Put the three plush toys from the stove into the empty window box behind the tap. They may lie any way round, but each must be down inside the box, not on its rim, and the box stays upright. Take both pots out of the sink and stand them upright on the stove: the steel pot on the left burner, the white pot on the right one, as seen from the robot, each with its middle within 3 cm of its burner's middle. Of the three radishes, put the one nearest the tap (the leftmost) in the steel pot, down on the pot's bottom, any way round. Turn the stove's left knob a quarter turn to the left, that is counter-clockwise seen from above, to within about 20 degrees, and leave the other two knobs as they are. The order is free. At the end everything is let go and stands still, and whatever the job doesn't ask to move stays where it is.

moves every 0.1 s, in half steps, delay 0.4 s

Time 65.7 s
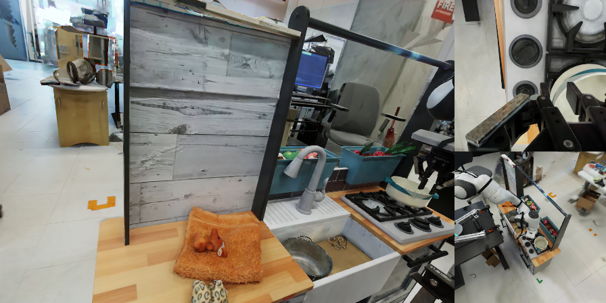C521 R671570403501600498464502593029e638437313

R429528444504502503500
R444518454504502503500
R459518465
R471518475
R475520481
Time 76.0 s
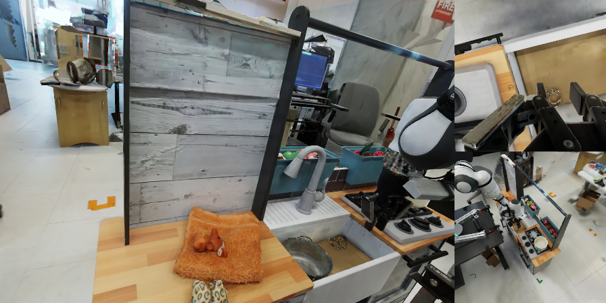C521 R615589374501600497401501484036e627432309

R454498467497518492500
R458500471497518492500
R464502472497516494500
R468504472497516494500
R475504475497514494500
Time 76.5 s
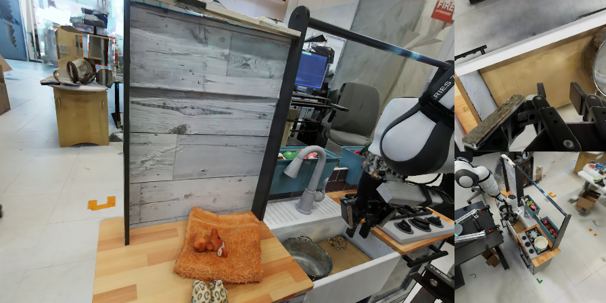C521 R598591366502600496400502493036e616432307

R479504478497512492500
R484502482497512492500
R486502484497510494500
R486502486497510494500
R488502487497510494500
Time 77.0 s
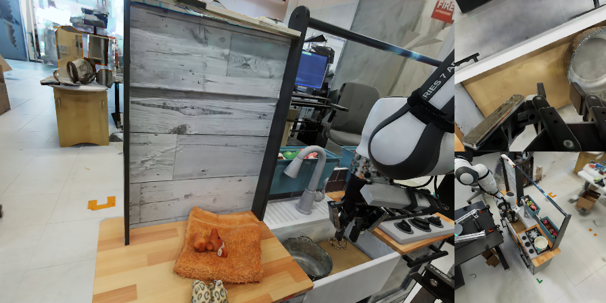C521 R590591362503600495400503499036e610432305

R488502487497510494500
R489502489497510494500
R493502491497508494500
R497502494497508494500
R501500496497508494500
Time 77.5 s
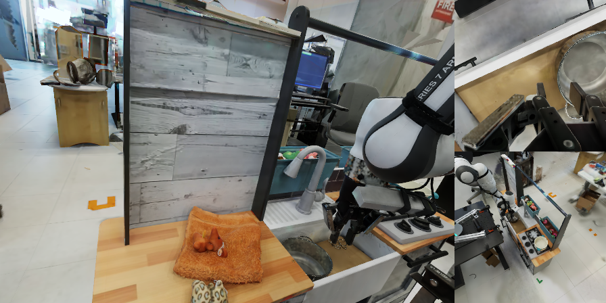C521 R586592360503600495400503502036e607432304

R504500498497506494500
R504500498497506494500
R504500498497506494500
R504500498497506494500
R504500498497506494500
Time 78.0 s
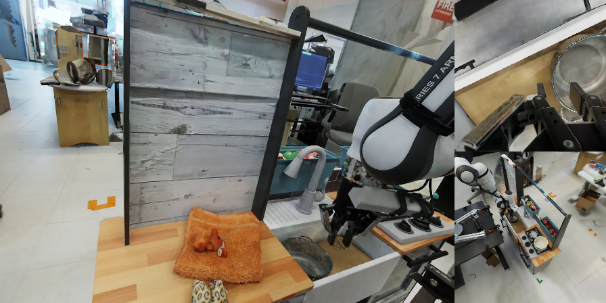C521 R584592359503600495400503504036e606432303

R504500498497506494500
R502500498497504494500
hold
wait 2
R504500500
R504500500
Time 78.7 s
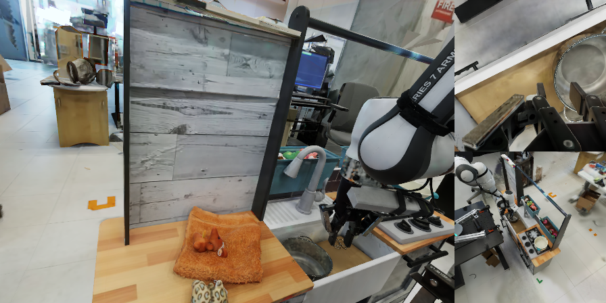C521 R584592359505600494400506505036e605432303

hold
hold
hold
hold
R496526502
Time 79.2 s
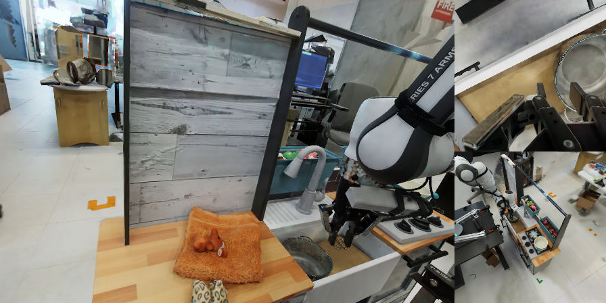C521 R585592359506600494400507506036e604434302

R495552505
R495552505
R495562505
R493562507
R491558509
R489550511
R489544511504502503500
R489536509505502505500
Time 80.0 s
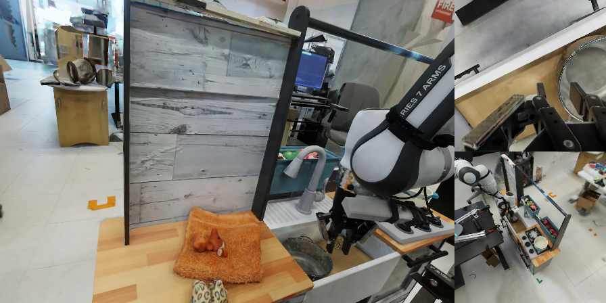C521 R585599358507599493400508506036e603438304

R489530509505502505500
R491526507505500505500
R491524507
R491524505
R491522505
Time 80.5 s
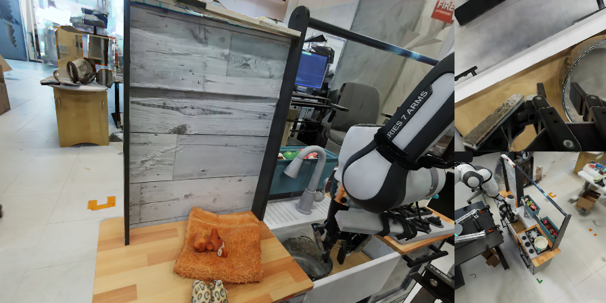C521 R585607359508599492401508506036e602446306

R491516505503500506464
R489510505503500506464
R489506505503500506467
R491504505503500506477
R493504505502502504488
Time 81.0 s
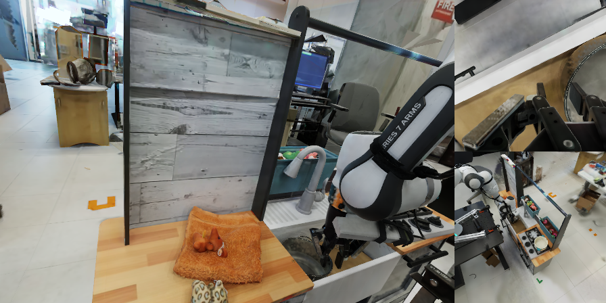C521 R585611359508599493401508506035e601449306

R494504503502502504492
R494504503502502504492
R494504503502502504492
R494504503
R494504503
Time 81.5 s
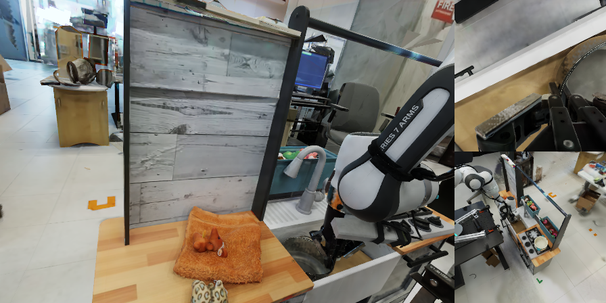C521 R585611359508599493400508506007e601450307

R494504503
R494504501
R496504500
R500504498
R500504498
R500504496
R500504496
R500504496
R500504496
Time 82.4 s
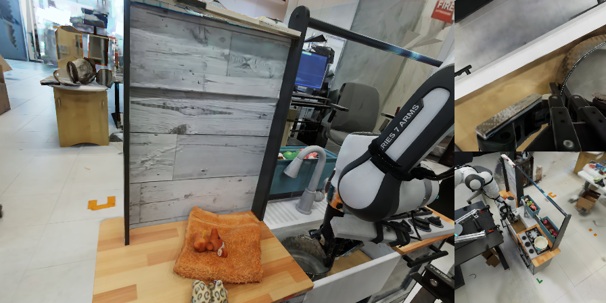C521 R584611360506600494400506507007e602450307

R500504496
R501504496
R501504496
R501504496
R501504496
R501504496
R511498493500502500493
R521492487500504500493
R528486484500508500493
R538478481498510498493
R542468479498510498493
R546458478498508496493
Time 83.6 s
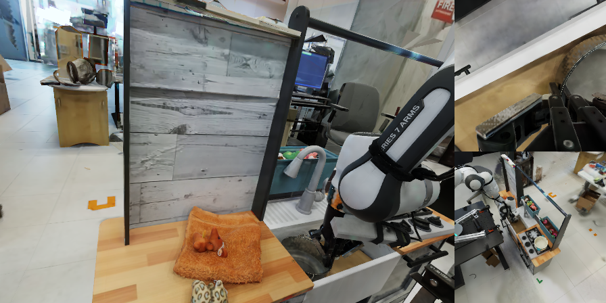C521 R584611360505600495400506507007e602450307

R540444479498504496494
R530428482
R521404487
R513382494
R511366493
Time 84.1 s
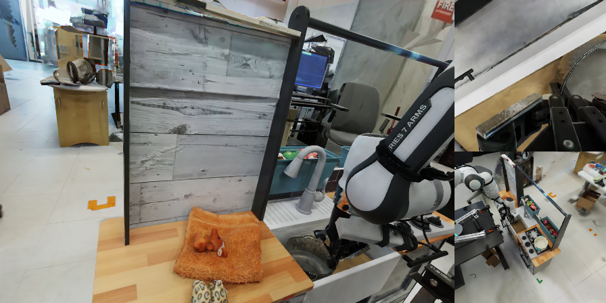C521 R587611358504600495401505513006e604448307

R513360488
R523362487496498497494
R531368490
R555390503498498496494
R572412515
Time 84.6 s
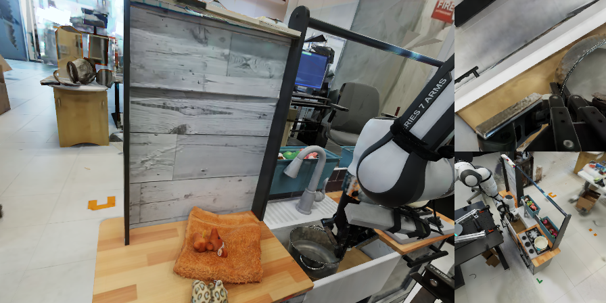C521 R588600359503600496401504514006e605439305

R588434527496496499494
R595448535496494499494
R596454541496492499494
R592456545496492499494
R584456548496492499494
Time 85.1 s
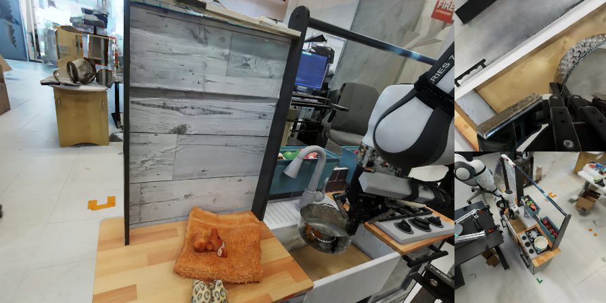C521 R592584363503600498401504517006e610426302

R583456552496492499494
R581458553496492499494
R583460554496492499494
R583464554498492498494
R583468556498492498494
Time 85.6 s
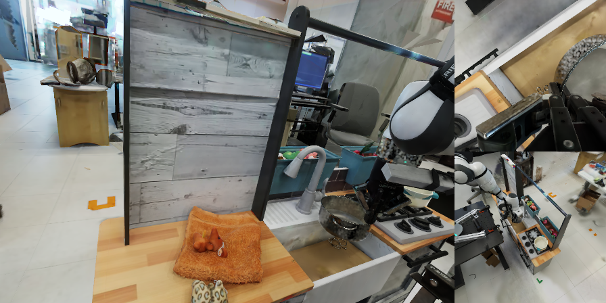C521 R609581372503600498402503518006e619425304

R583472556498492498494
R584476558496492499494
R584478558496490499494
R584478560496490500494
R582480560496490500494
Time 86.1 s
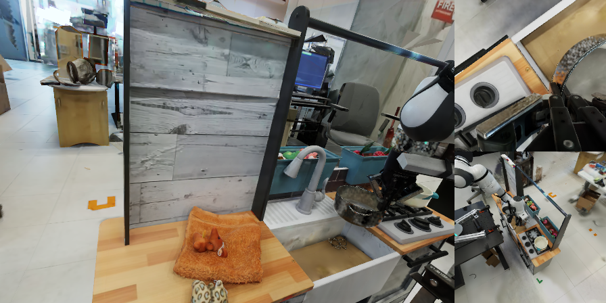C521 R625577383502600500402502518006e628426307

R582480560496492500494
R578480561498492500494
R576482563498492500494
R572484560498492500494
R565486554496492500494
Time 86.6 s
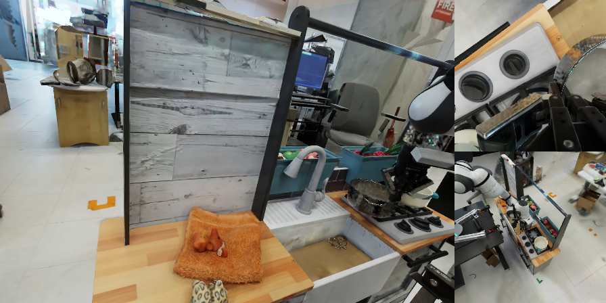C521 R639575392501600500402501518006e635429309

R554488546496492500494
R541498537496490500494
R530504531496490500494
R521508524496490500494
R516506518496492500494
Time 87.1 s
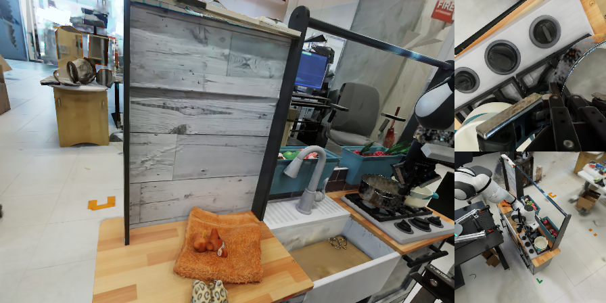C521 R653574402501600501402501519006e641434311

R510504513496492500494
R507502509496492500494
R503502506496492500494
R502502504496492500494
R502502504496490500494
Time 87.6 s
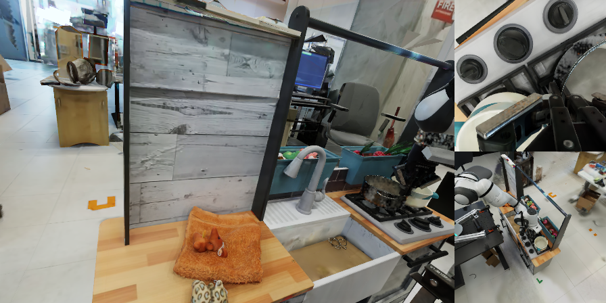C521 R658577407501600502402500519006e644440313

R502502504496492499494
R502500502496492499494
R502500500496492499494
R502500500496492499494
R502500500496492499494
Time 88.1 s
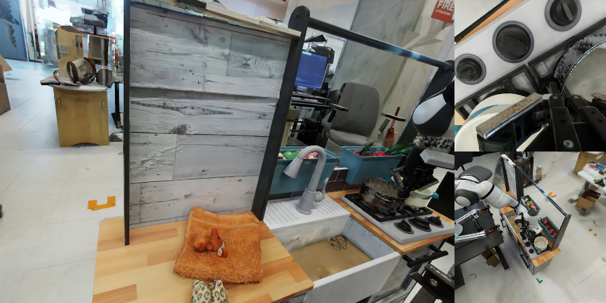C521 R658580407500600502402500519006e645442314

R502500500496492499522
R502500500496492499522
R502500500496492499522
R502496500496492499512
R502490502496494499500
R502488502
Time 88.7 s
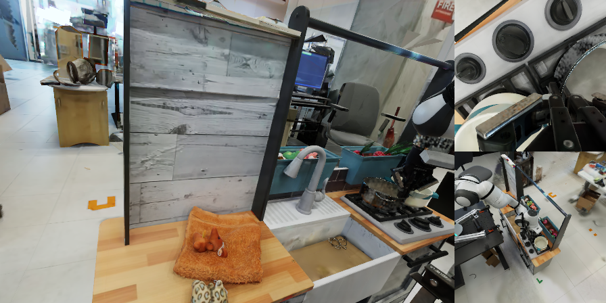C521 R658580407500600502402500518016e645443314

R502488500
R502490500
R502492498
R502492498
R502492498
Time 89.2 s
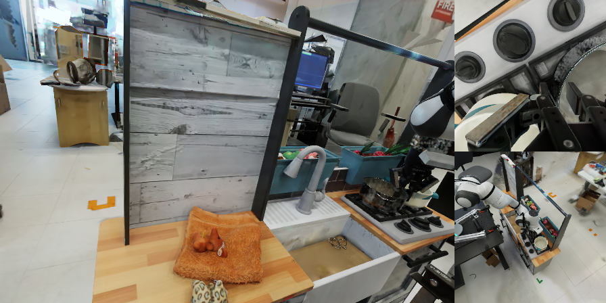C521 R658581408501600500401501515028e645444314

R502492498
R502466500
R502440500
R497416510504494501500
R492398517508488503500
R485396528513480506500
R478404535517474508500
R473414540521470509500
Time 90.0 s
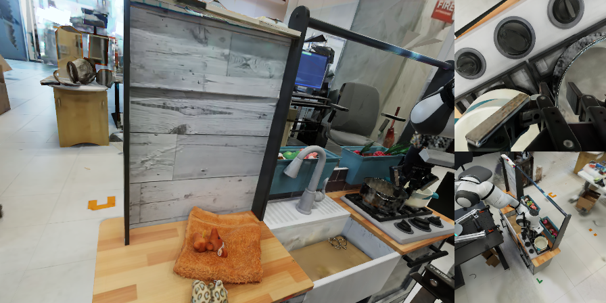C521 R658578409501600500401501515028e645443314

R471422544523468509500
R468428548527466507520
R464430551529466507520
R456432552531466504517
R448432549531466504507
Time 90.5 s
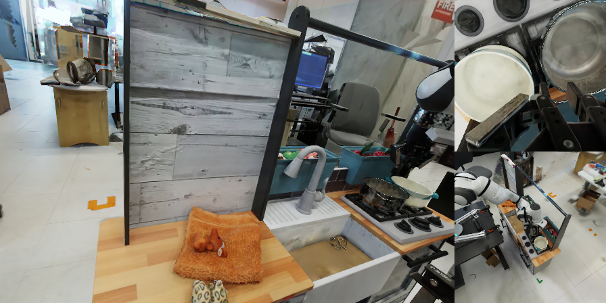C521 R655562420496599512400496498028e647436312

R446442539529470503500
R449454526526474501500
R455464514522478499500
R462472505518482498500
R475480495512488499500
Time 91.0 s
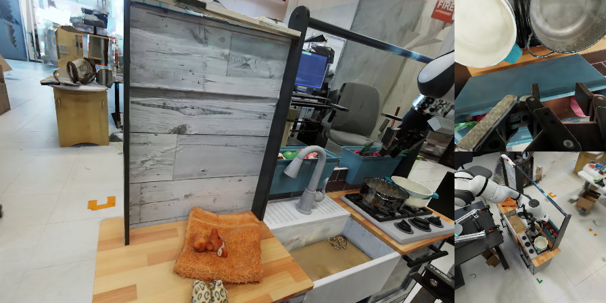C521 R646551432488595528403494476048e650434311

R481482490510492499500
R485484490508494499500
R484484488508494497500
R482484488508492497500
R480482488508492499500
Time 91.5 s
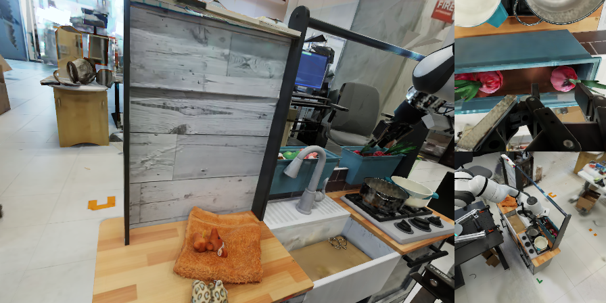C521 R640547436484592535406497466048e650434310

R480482488508492499500
R486484488508494499500
R494486487506498497500
R498488484
R500490482
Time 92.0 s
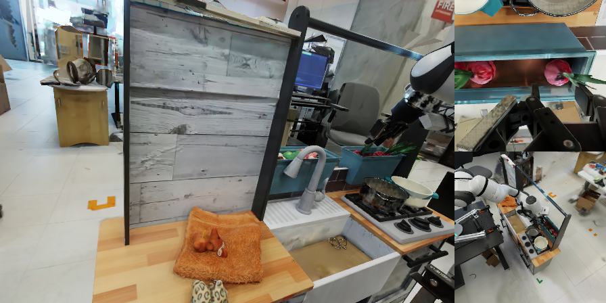C521 R637546437483591538407499462048e650434310

R500488482
R500488482
R500488482
R500488482
R500488482
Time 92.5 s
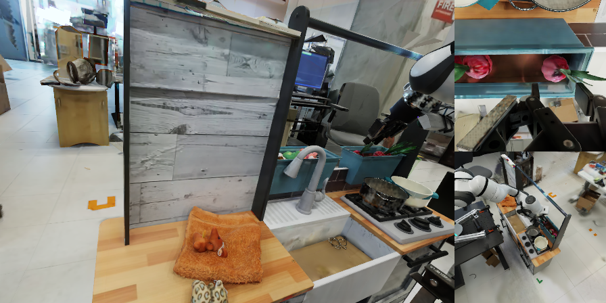C521 R635546438483590540408499461048e650434310

R498490482
R500496482
R500502484
R501506488
R501508492
R503508494
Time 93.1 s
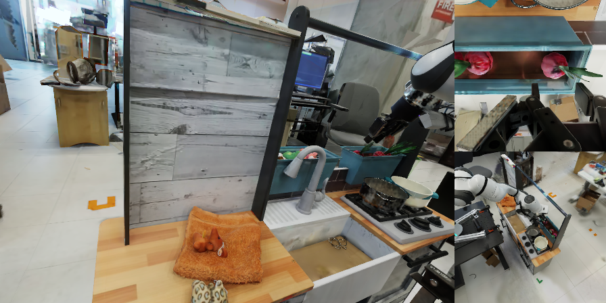C521 R635544437483590541408501461048e650432310

R503508494
R503508494
R501508494
R501506494
R501506496
R501506496
R501506496
R501506496
R501506496
R501506496
R501506496
R502504498
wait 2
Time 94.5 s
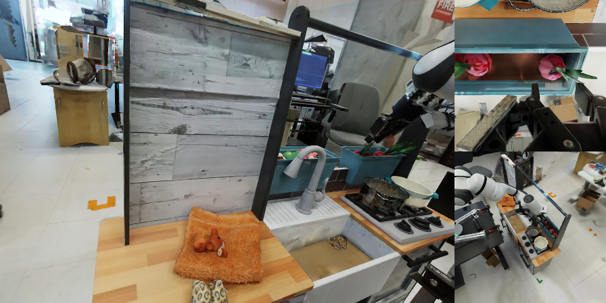C521 R635544436483590541408501461048e650431309

hold
R500522514
R497542527
R492560537
R488576550
R485580554
R483580557
R496564549
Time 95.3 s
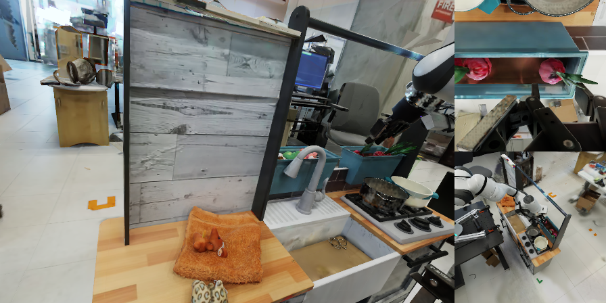C521 R635546436483590540408501461048e650432310

R509546541
R522524532
R527508523
R523490505
R517474492
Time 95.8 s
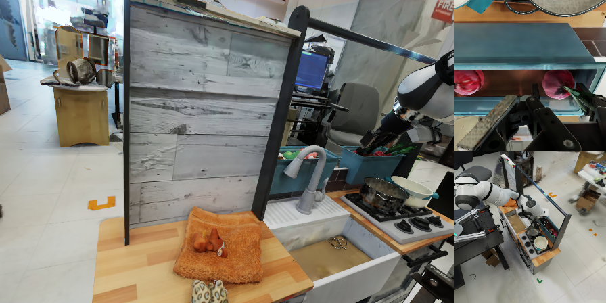C521 R634557440483590540408501461048e649442314

R507462477
R497452462
R491462463496496502500
R490474469496496502500
R491488479
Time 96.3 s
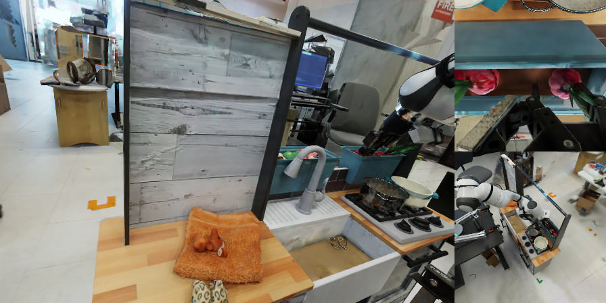C521 R639556442484589542407502462048e650444314

R492500485
R493504491
R491502493
R492500497
R492498497
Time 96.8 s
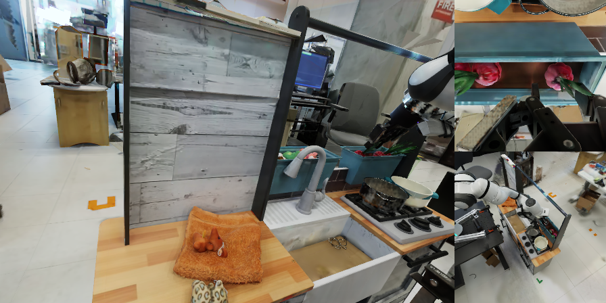C521 R639550439485590541408502462048e651437312

R492498499
R492498499
R492498499
R492498499
R492498499
R494498497
R498500496
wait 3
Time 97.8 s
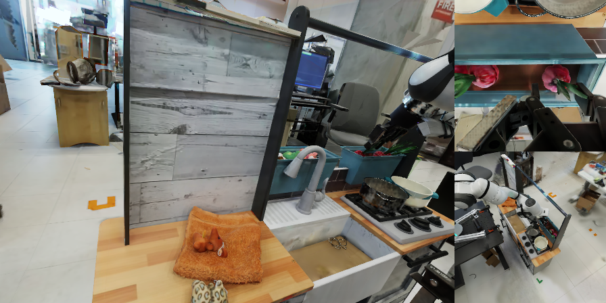C521 R638550438484590540408501461048e651437311

hold
hold
hold
R490516513499506504500
R481532525497514506500
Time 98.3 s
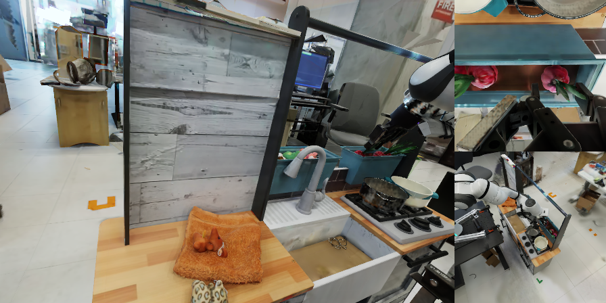C521 R638550438483590540408500461048e651437311

R476552535497514506500
R475564543499514506500
R480570547499512504500
R489556542500510502500
R493550541500508500500
R497542539500508500500
R496538537500508498500
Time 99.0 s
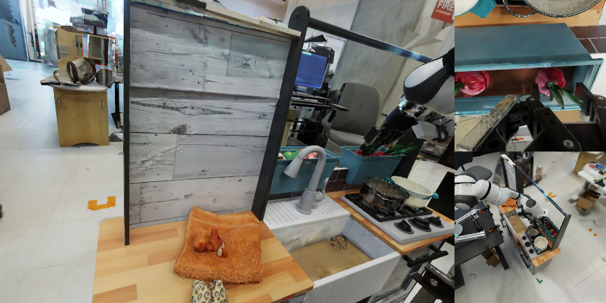C521 R635554439482590539407497464048e651440313

R496536535500506498500
R496536531500506498500
R495530529500506498460
R499524524500506498460
R498520520500506498460
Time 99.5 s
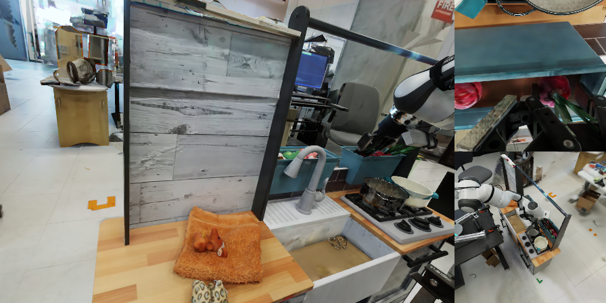C521 R634560442481590540406496465048e649448315

R500520518500506498460
R500520516500506498460
R500520516500506498460
R500520514
R500520514
